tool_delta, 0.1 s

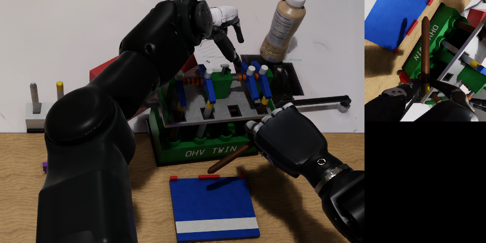R 221 605 441, -15 82 55, -68 -49 54, 11, tips 0 98 169, -1 133 177, -14 100 120, -32 100 119, -50 103 119. L 199 575 623, 64 76 -8, 11 1 99, 55, tips -2 88 168, -6 155 175, 7 102 116, 26 106 115, 44 111 111. Camera 759, 13 78 61, 99 -16 0

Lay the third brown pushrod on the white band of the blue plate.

R523474512505513517489t500500500i500500500 L500500500500500500505t500500500i500500500
